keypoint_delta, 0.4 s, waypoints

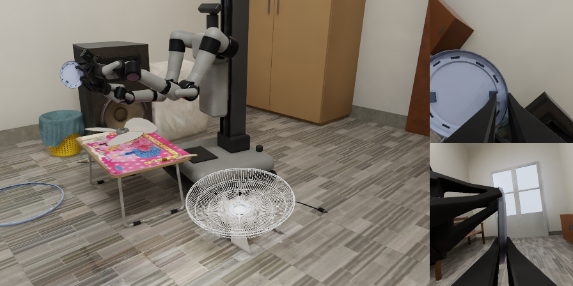R -565 295 1601, -58 -49 -66, -79 11 61, 8. L -562 239 1593, -91 -13 40, 38 -68 63, 13. Base. Camera 968, 0 34 94, 100 0 0

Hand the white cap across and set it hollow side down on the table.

R500500500494501505506500495 L500500500505490508495509492 B500500500
